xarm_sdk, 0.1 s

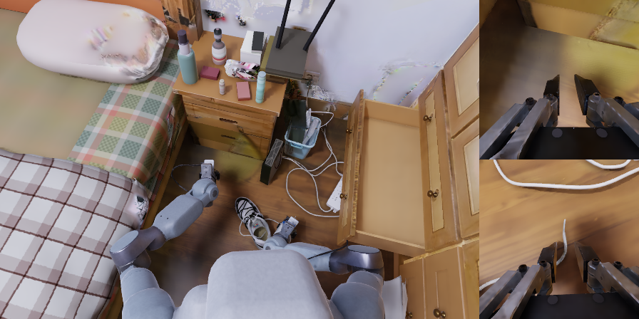R 417 -245 18, 53 -40 -75, -61 -80 0, 24. L 659 133 150, 67 -3 -74, -4 -100 0, 20. Camera 27 38 1448, 47 -3 -88, -5 -100 1
right.set_servo_cartesian([416.5, -245.5, 18.0, -180.0, -41.7, -37.3])
right.set_gripper_position(200)
left.set_servo_cartesian([659.4, 132.5, 150.5, 179.9, -42.3, -2.1])
left.set_gripper_position(164)

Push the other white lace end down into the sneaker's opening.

right.set_servo_cartesian([416.7, -246.0, 10.5, -179.9, -41.7, -37.9])
right.set_gripper_position(205)
left.set_servo_cartesian([659.7, 132.6, 150.7, 179.9, -42.3, -2.1])
left.set_gripper_position(166)
